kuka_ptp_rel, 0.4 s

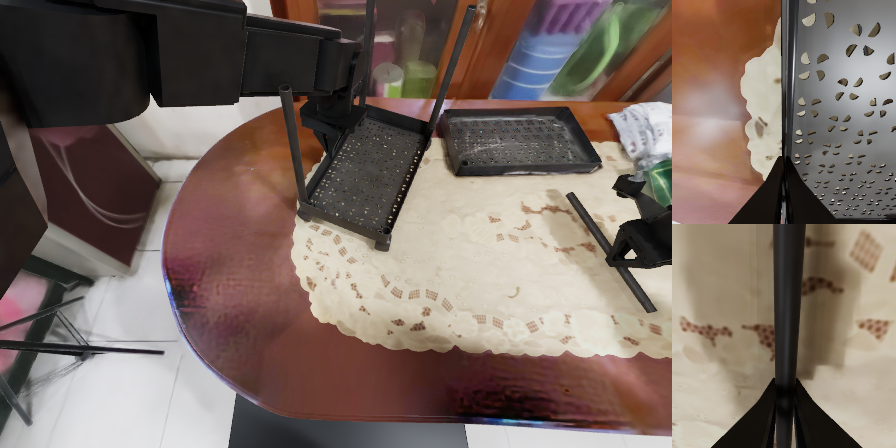R joints -3 65 21 -97 -65 -4 76, 420 -443 20, 1 3 -100, 19 -98 -3, 12. L joints 80 -7 -110 59 105 27 -73, 631 39 54, -14 7 -99, -41 -91 0, 2. Torso joints 120. Base. Camera 220 25 487, 50 1 -87, 1 -100 -1

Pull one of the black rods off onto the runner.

R: PTP_REL {A1 -1.11, A2 0.77, A3 2.38, A4 0.70, A5 -1.19, A6 -0.83, A7 -1.64}
R: GRIP(33.6)
L: GRIP(0.0)
